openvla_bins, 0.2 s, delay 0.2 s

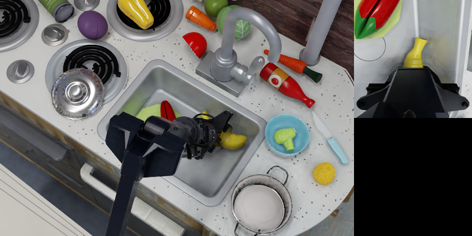R 79 32 1016, 32 2 95, 55 -82 -17, 31. Camera 953, 0 -44 -90

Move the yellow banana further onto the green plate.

126 129 113 128 128 128 0
